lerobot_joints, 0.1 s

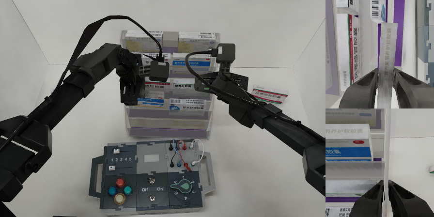R joints 23 10 20 -48 25 62, 486 -148 227, 70 -1 -71, -1 -100 1, 4. L joints -22 14 -1 -11 65 75, 422 88 242, 13 -24 -96, -99 4 -14, 17. Camera 14 7 862, 49 2 -87, 3 -100 0
{"right_j1.pos": 23.0, "right_j2.pos": 10.0, "right_j3.pos": 20.1, "right_j4.pos": -47.9, "right_j5.pos": 25.1, "right_j6.pos": 62.1, "right_grip.pos": 6, "left_j1.pos": -22.3, "left_j2.pos": 14.1, "left_j3.pos": -1.1, "left_j4.pos": -11.3, "left_j5.pos": 64.6, "left_j6.pos": 74.7, "left_grip.pos": 25}

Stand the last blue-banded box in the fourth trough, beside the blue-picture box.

{"right_j1.pos": 22.9, "right_j2.pos": 10.3, "right_j3.pos": 20.4, "right_j4.pos": -47.4, "right_j5.pos": 25.2, "right_j6.pos": 62.0, "right_grip.pos": 0, "left_j1.pos": -22.9, "left_j2.pos": 14.4, "left_j3.pos": 0.0, "left_j4.pos": -11.2, "left_j5.pos": 61.7, "left_j6.pos": 74.1, "left_grip.pos": 17}
